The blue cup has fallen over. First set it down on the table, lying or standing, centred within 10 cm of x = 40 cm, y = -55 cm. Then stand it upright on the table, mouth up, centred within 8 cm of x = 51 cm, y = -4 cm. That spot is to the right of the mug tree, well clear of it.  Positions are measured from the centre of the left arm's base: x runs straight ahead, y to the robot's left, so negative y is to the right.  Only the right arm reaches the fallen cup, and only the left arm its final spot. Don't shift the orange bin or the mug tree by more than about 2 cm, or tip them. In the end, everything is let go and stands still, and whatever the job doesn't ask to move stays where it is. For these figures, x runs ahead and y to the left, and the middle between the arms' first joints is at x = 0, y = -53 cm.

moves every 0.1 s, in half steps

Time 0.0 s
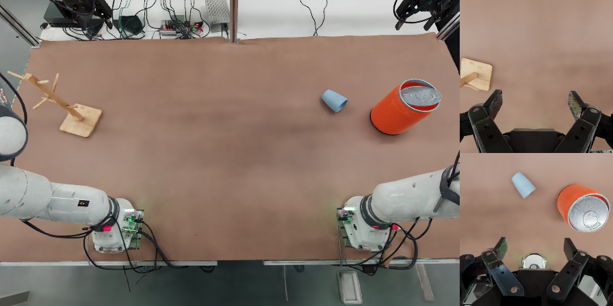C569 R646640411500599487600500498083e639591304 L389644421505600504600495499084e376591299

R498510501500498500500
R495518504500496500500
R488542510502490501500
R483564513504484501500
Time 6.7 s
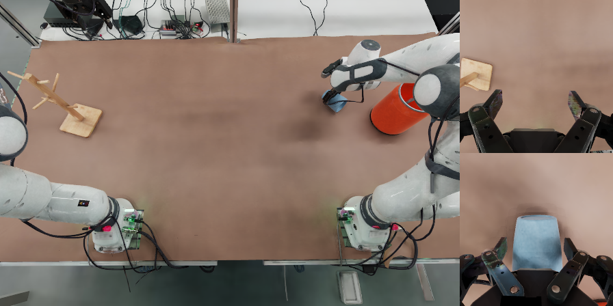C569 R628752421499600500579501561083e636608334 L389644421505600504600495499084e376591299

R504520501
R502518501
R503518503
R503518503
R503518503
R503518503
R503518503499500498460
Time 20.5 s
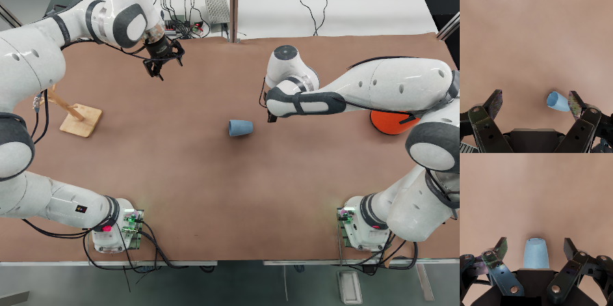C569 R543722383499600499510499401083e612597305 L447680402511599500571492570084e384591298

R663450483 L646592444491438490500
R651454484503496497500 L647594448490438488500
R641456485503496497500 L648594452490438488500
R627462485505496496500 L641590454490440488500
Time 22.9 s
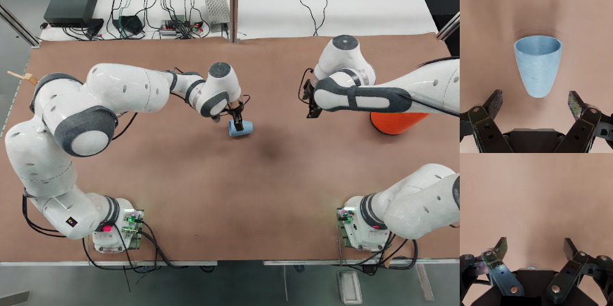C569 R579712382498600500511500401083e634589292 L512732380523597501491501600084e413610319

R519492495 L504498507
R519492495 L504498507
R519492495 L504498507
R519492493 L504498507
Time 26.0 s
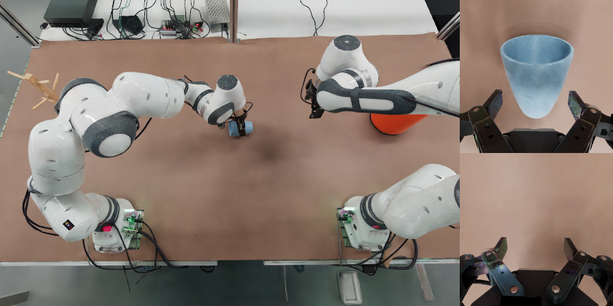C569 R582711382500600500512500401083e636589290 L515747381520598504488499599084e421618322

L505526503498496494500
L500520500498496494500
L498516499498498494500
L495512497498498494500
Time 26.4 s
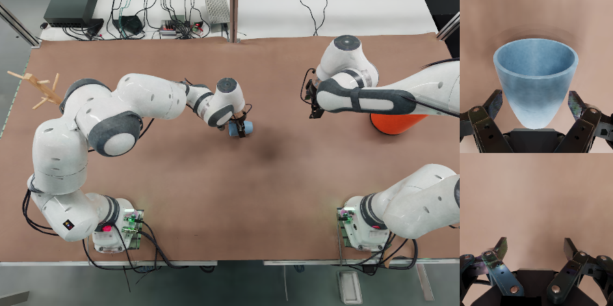C569 R582711382500600500512500401083e636589290 L514750382520598504487499599084e422620323

L493510498498498494500e506498492
L491510496498498494500e504496491
L488512493
L489510491
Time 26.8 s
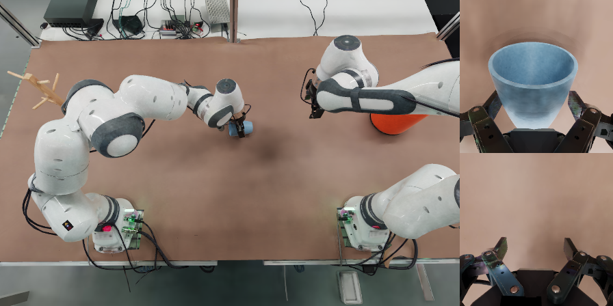C569 R582711382500600500512500401083e636589290 L513752382520598504486499599084e423621323

L488508489498502494500
L489506491498502494500
L491502492498502494500
L493500491498502494500
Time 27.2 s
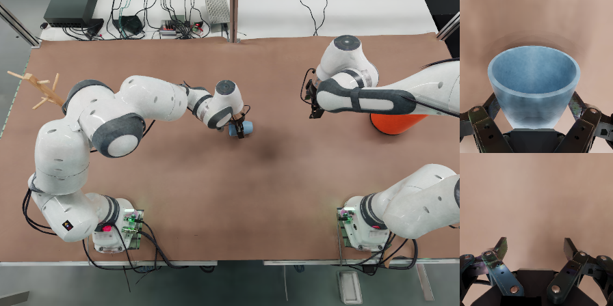C569 R582711382500600500512500401083e636589290 L513754382520598504486499599084e423621323

L493500491498502494500
L493500491498502494500
L493500491498502494500
L493500491498502494500
L493500491498502494460
L493500491498502494460
L494496493499502496460
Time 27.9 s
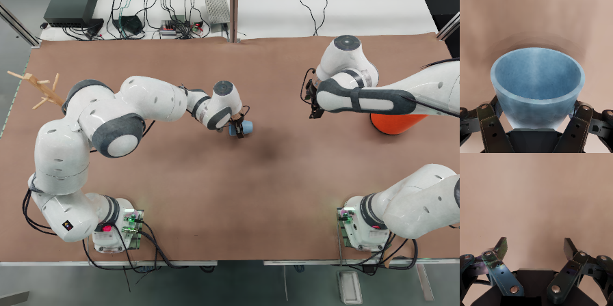C569 R582711382500600500512500401083e636589290 L513754382522597504486499599074e423621323

L495496495499502498460
L495494495498500501460
L495494495498500501460
L495494495
L495494495
L495494495
L495494495
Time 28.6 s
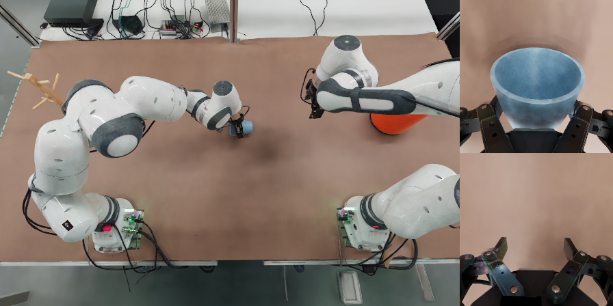C569 R582711382500600500512500401083e636589290 L513754382522597504486499599074e423621323

L495494495
L495494495
L495494495
L496494495
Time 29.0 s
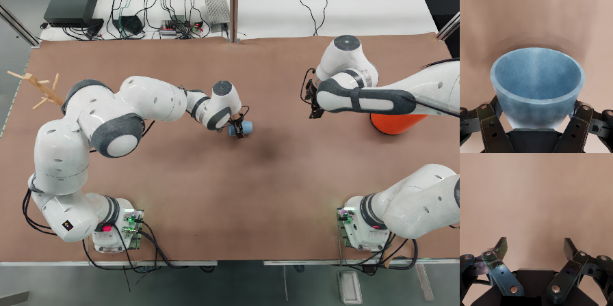C569 R582711382500600500512500401083e636589290 L512754382522597503486500599074e423620323

L497496497
L499494498
L500496500
L502496499
L502496499
L502494501
L502494501
L502494501
L502496501
L502496501
L502496501
L502486501
L502478501
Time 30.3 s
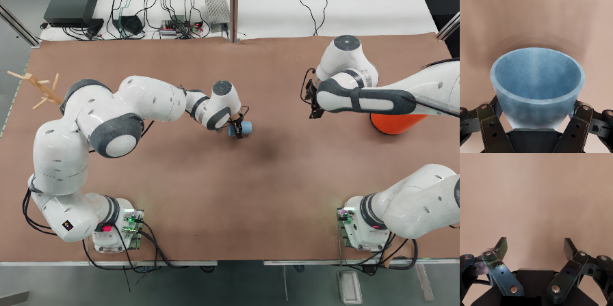C569 R582711382500600500512500401083e636589290 L512753381522598503486500599074e423619322

L502454501501500502490
L500434500500500506490
L498416501498500521490
L498406501497500532490
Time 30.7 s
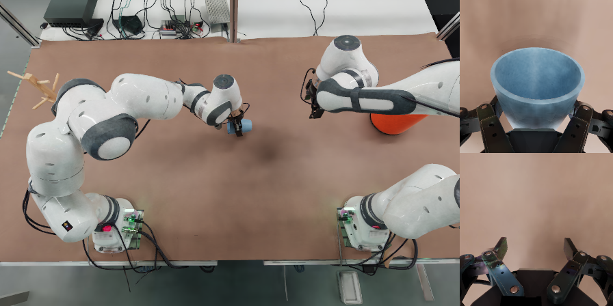C569 R582711382500600500512500401083e636589290 L510745380517599500488502599074e421616319

L486414510497498542490
L475430522502496549490
L449458533502496549490e540526487
L431480542503494549490e540532493
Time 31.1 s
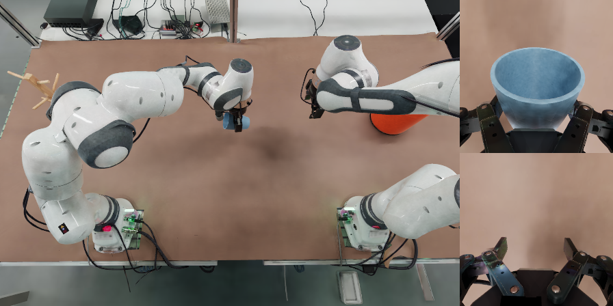C569 R582711382500600500512500401083e636589290 L504732377495600494488505599074e422613315

L438498547505496540490
L435512548507496538490
L428518547507498540490
L426520548507498540490
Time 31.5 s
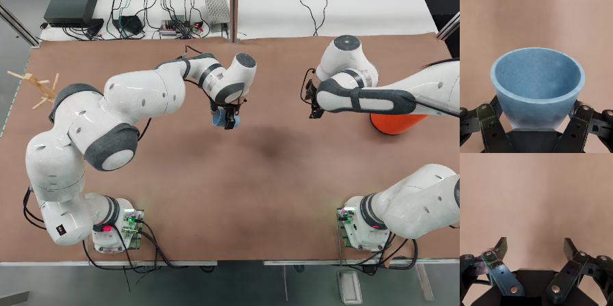C569 R582711382500600500512500401083e636589290 L492730379478597491487506599074e424615314

L422518549508498541490
L421514550508500543490e542546509
L430514547510500541490e543546504
L426512548510502543490
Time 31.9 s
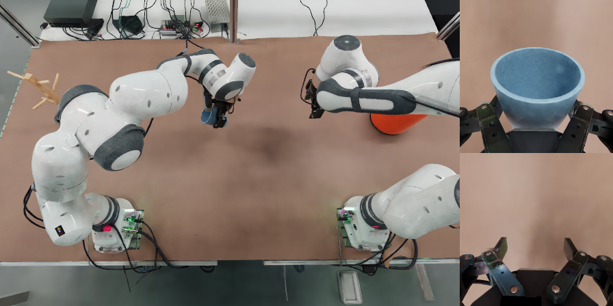C569 R582711382500600500512500401083e636589290 L479730381461591488484506599074e426617314

L422512549509504545490
L429512549508504541490
L424512553506504544490
L418512555507506546490
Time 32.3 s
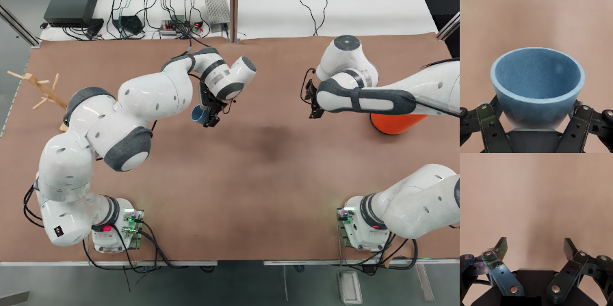C569 R582711382500600500512500401083e636589290 L467730382445582486483506598074e429620315

L425510552506508542490
L424510553506508544490e544562510
L419508552505508546490e544566510
L425506552506508544490
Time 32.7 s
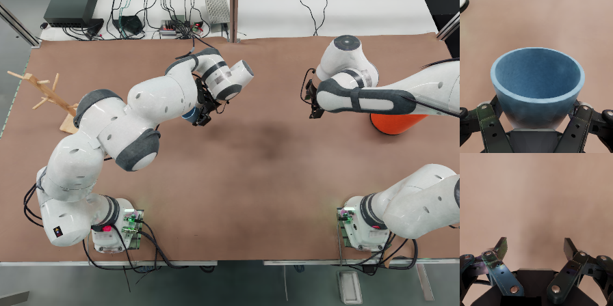C569 R582711382500600500512500401083e636589290 L454730384431571483482506598074e432625316

L423506551504510545490
L417506553505510546490
L423504551504510545490
L419504552505510546490
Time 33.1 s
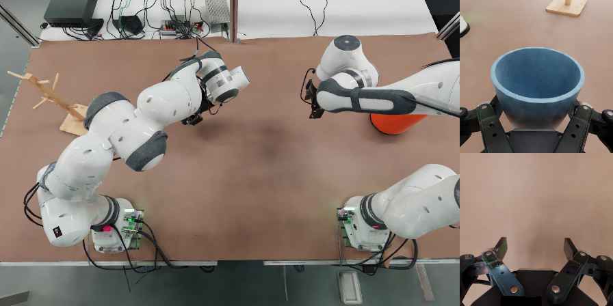C569 R582711382500600500512500401083e636589290 L442730386420557481481505598074e435630318

L415504553503510547490
L421504551504510545490
L417504553504510536490
L415504551506512529490
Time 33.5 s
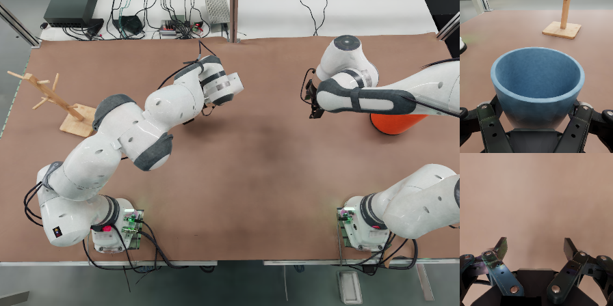C569 R582711382500600500512500401083e636589290 L429730388412543481480504598074e437635320

L408502551507512523490
L399500547505510517490
L395504547505510511490
L392502543506510507490e480472504
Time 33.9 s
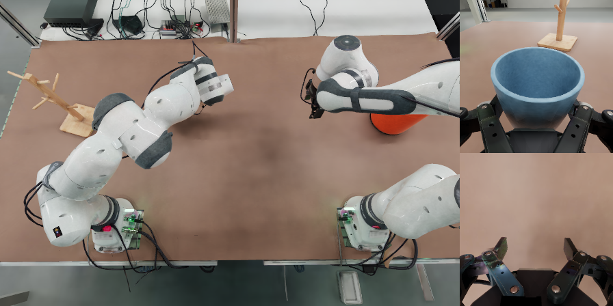C569 R582711382500600500512500401083e636589290 L418730391409536480480503598074e436635321

L415500537505512505490e483472499
L416496534505512505490
L416494534505514505490
L408496536505514505490
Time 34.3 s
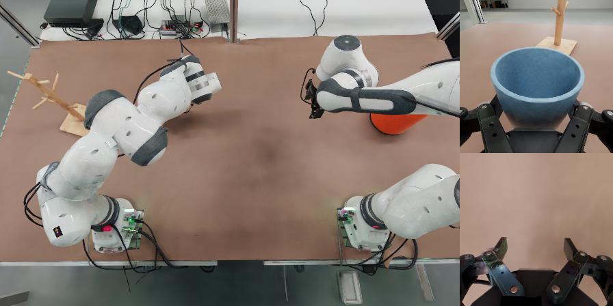C569 R582711382500600500512500401083e636589290 L404730394409536480479502598074e433631321

L426498533505514503490
L422504533505512503490
L419508536505512503490
L415510539505514503490
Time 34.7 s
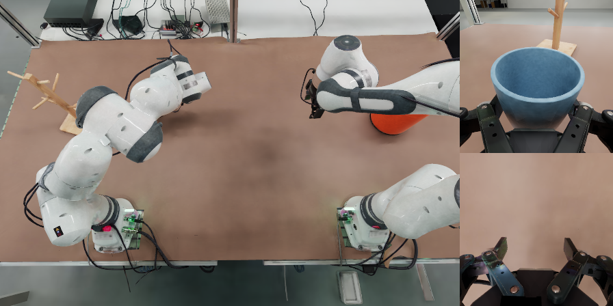C569 R582711382500600500512500401083e636589290 L393731395409536480479502598074e431628322

L427528537505514503490
L445540534503512503490
L465536531504512505490
L482538532504514507490
